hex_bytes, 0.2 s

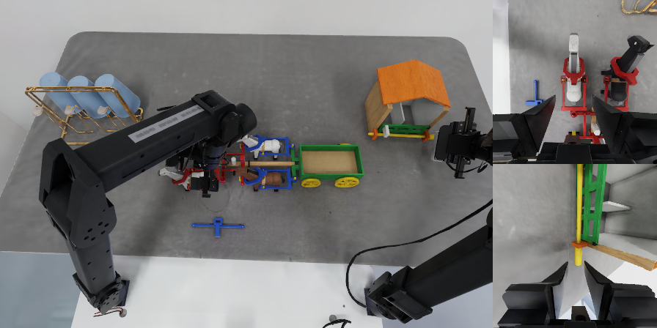R 523 665 382, 3 81 59, 6 -59 81, 28. L -118 629 274, -30 96 -1, 0 1 100, 65. Camera 717, -2 90 43, 100 2 0

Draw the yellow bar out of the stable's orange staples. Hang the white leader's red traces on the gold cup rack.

80681B8477F5808803B3F7FB80B8467F77FD8054C0
